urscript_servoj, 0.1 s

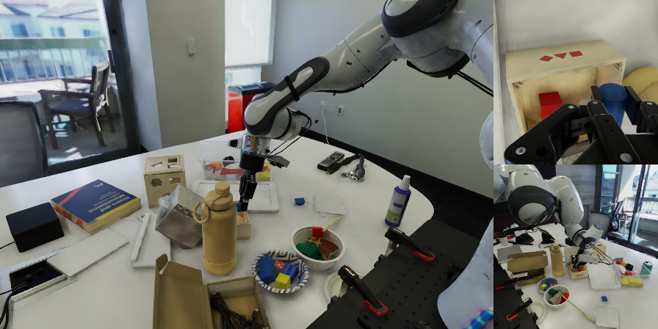R joints -38 61 37 -96 -17 133 -57, 602 27 104, -18 38 -91, -81 46 36, 28. Camera 31 519 634, 67 -59 -46, -65 -76 3
servoj([-0.6612, 1.0613, 0.6424, -1.6797, -0.2948, 2.3152, -1.0027])
rq_move(173)

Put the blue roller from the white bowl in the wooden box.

servoj([-0.6251, 1.0633, 0.6341, -1.6592, -0.3079, 2.3183, -0.9813])
rq_move(254)
